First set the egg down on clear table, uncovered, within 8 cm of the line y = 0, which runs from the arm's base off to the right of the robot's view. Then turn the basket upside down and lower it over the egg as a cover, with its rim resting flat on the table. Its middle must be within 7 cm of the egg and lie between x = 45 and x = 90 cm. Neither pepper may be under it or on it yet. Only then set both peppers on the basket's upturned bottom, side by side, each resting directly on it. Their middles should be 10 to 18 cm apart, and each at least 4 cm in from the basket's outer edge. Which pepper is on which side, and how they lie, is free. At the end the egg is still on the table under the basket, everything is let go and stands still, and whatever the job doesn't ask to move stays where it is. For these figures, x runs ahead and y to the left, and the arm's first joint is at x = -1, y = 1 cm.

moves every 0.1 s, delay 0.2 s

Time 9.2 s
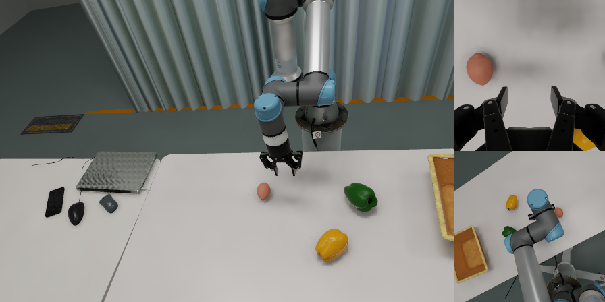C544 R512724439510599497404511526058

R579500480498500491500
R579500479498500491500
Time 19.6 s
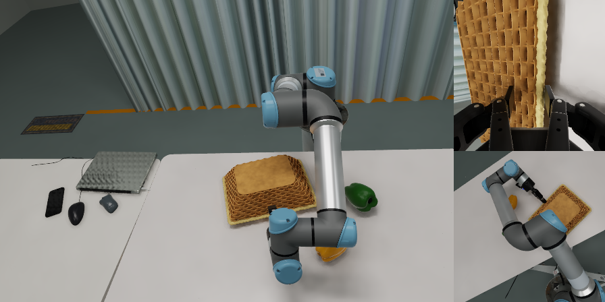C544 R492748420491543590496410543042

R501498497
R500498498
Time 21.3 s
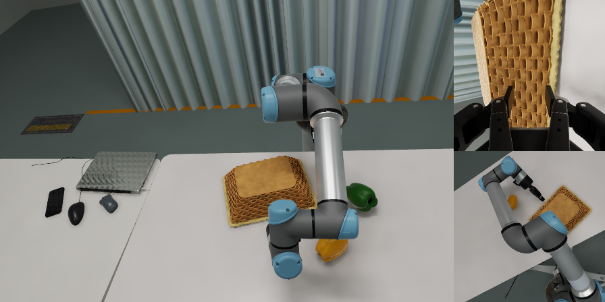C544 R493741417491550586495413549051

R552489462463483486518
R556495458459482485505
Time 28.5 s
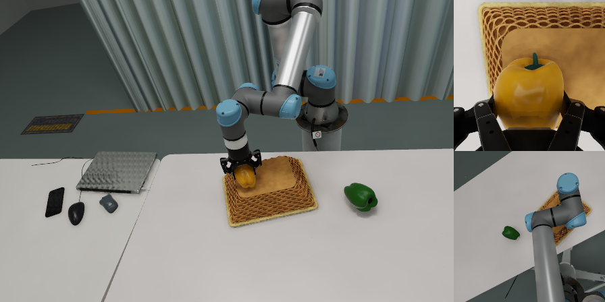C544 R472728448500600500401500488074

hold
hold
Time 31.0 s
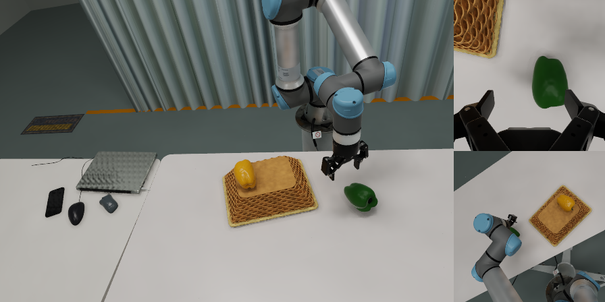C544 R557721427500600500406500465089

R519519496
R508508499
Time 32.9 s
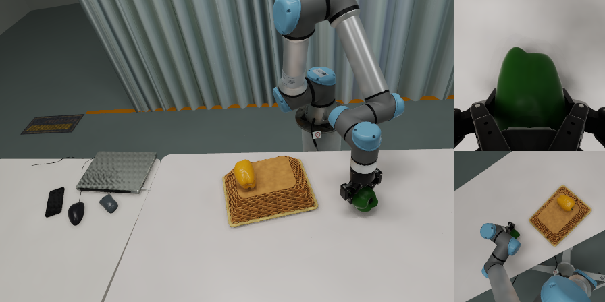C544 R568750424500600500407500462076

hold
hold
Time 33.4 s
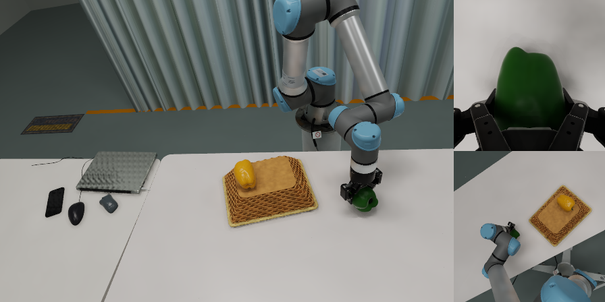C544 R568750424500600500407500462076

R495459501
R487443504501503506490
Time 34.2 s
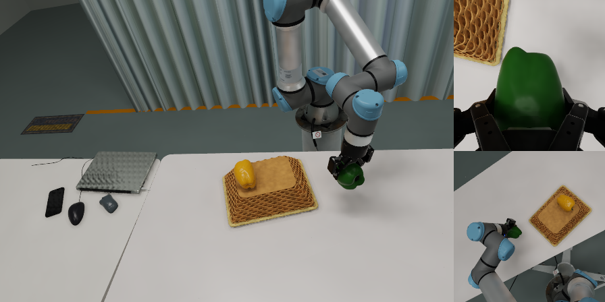C544 R553721431483599504406485468076

R431497530503506515490
R431501531502505514490
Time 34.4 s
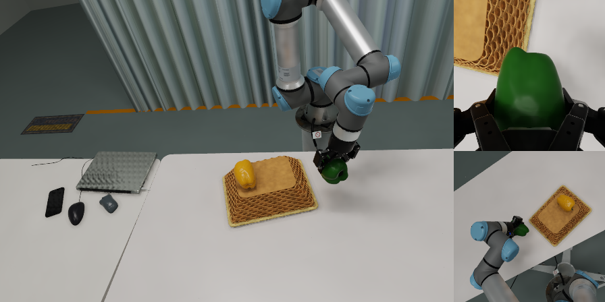C544 R541719436474596507407477471076

R432503530503505513490
R440505527502504510490
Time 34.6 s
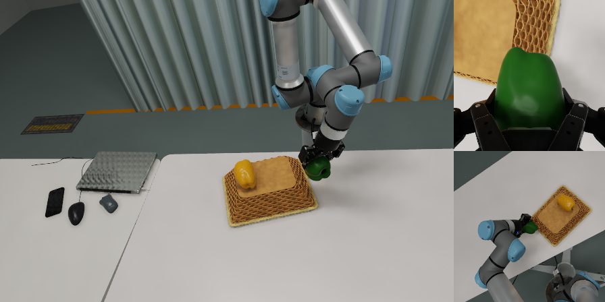C544 R529718441466593509409469474076

R448505523501503508490
R465505516500502505490
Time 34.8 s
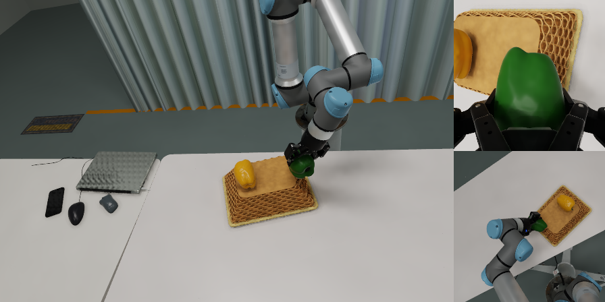C544 R517719447459590512411462476076

R476503510
R490501504
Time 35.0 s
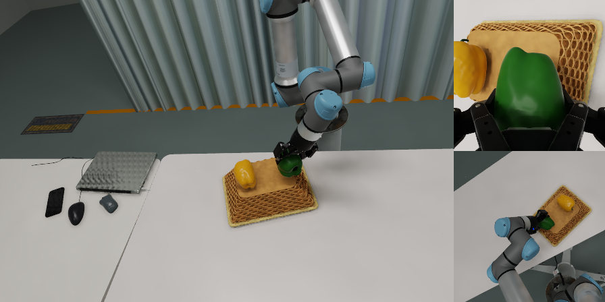C544 R508720450455588513412458477076

R495501502
hold
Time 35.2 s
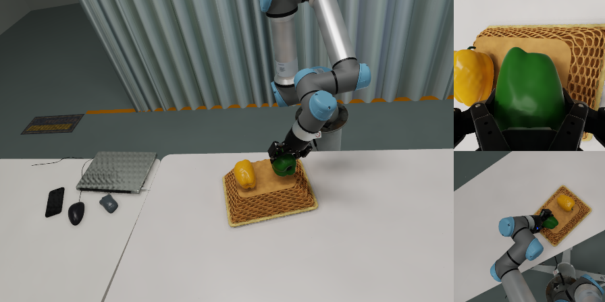C544 R504721452453587513412457478076

hold
hold
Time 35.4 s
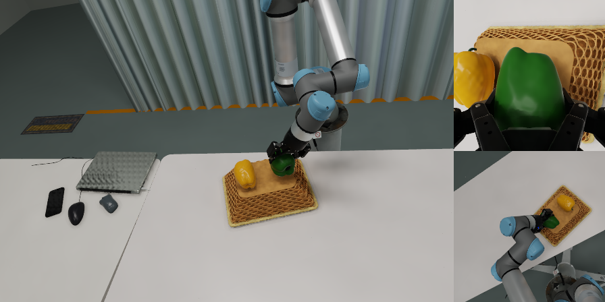C544 R504721452453587513412457478076

R500504500
R500508500
R501513500
R501514500
R501512500
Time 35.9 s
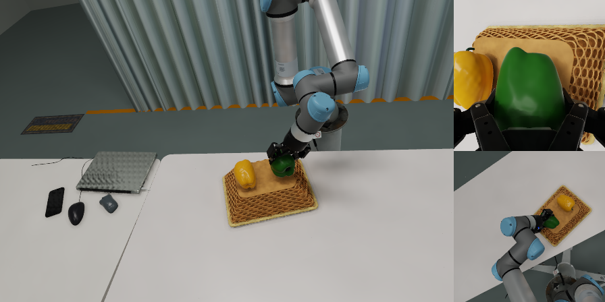C544 R504723452453587513412457478076

R501509500
R501504500500500500514
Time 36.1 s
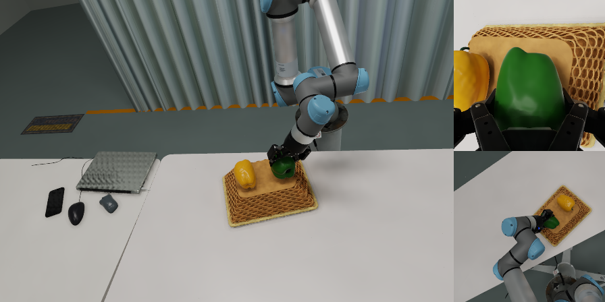C544 R504725452453587514412457478076

R501502500500500500513
R501500500500500500513
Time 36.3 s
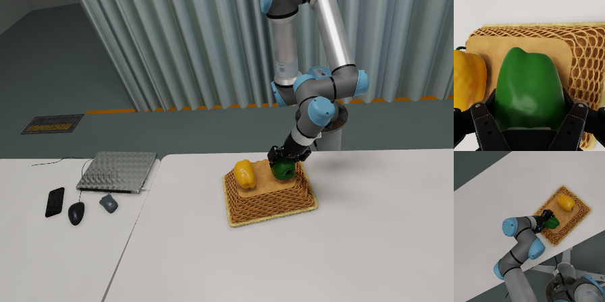C544 R504726452453587514412457478076

R501500500500500500507
hold
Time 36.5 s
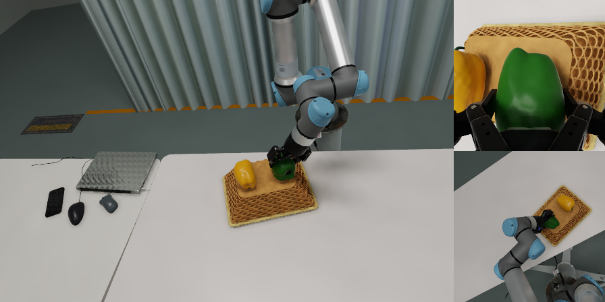C544 R504727452453587514412457478085

hold
hold
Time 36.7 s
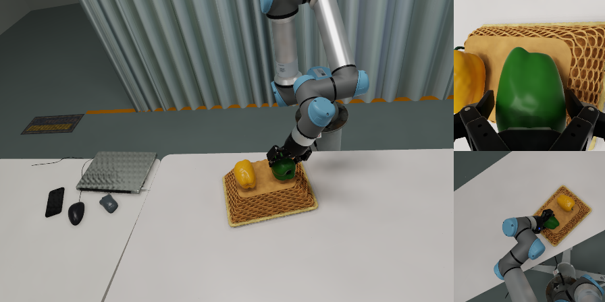C544 R504727452453587514412457478088

R502496499
R504492498
R509481496
R513474496
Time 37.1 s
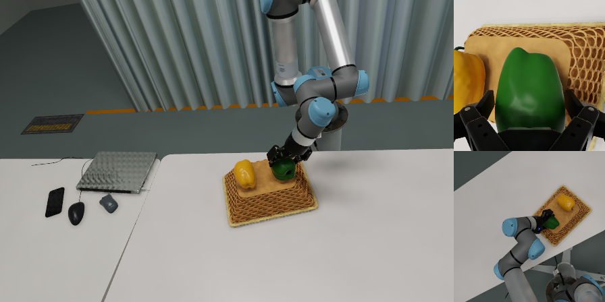C544 R504726452453587514413457478088

R516462495
R516455495
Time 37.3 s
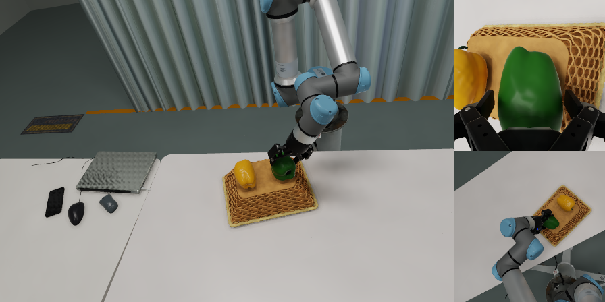C544 R506723452453587514413457478088

R511455495
R507460497
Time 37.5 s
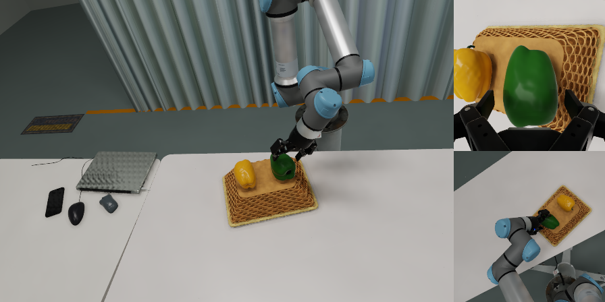C544 R509716451453587514413457478088

R502473499
R502480499
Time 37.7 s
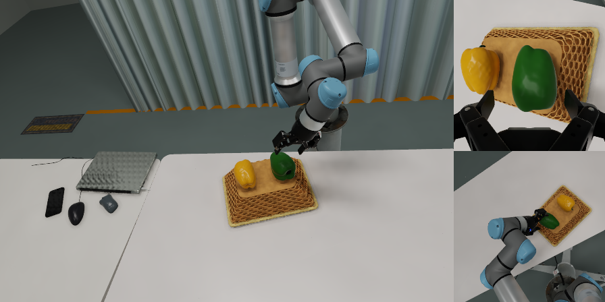C544 R511708450453587514413457478088

R500492500
R500496499
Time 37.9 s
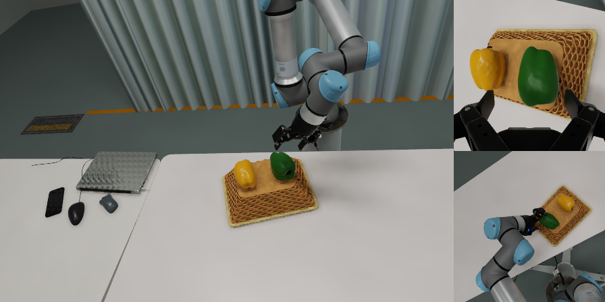C544 R511703450453587514413457478088

hold
hold
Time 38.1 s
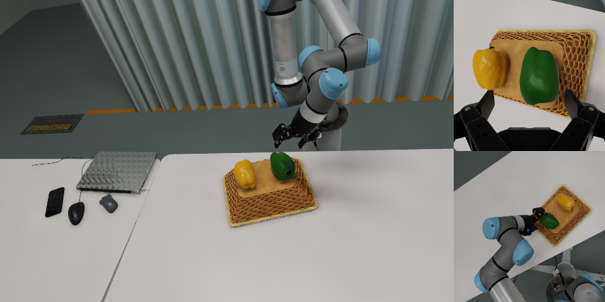C544 R511702450453587514413457478088

hold
hold
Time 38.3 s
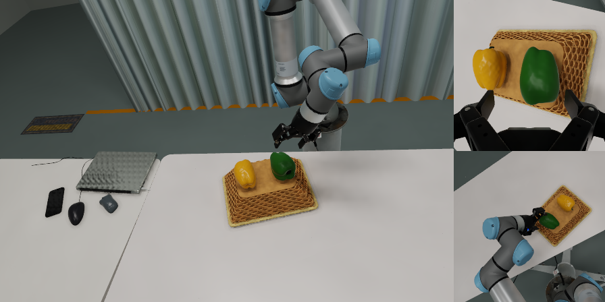C544 R511702450453587514413457478088

hold
hold
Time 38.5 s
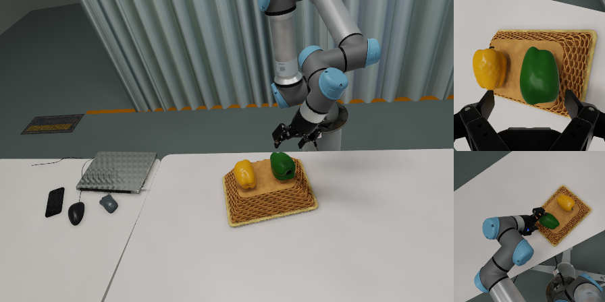C544 R512702450453587514413457478088

hold
hold
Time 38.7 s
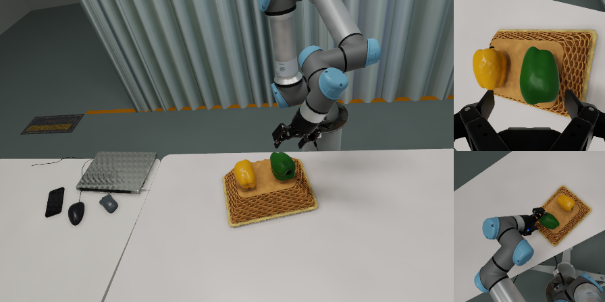C544 R512702450453587514413457478088

hold
hold
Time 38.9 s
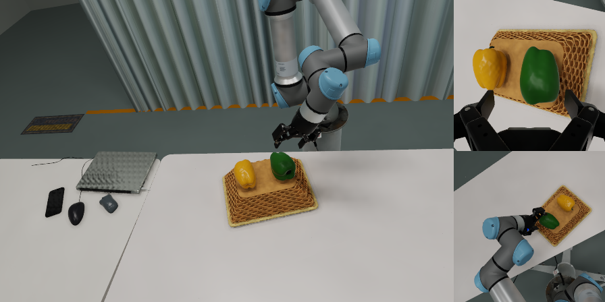C544 R511702450453587514412457478088

hold
hold
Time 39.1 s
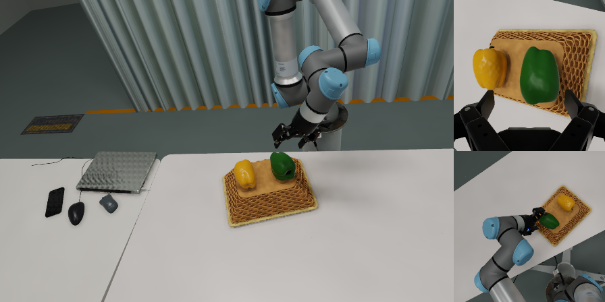C544 R511702450453587514412457478088

done
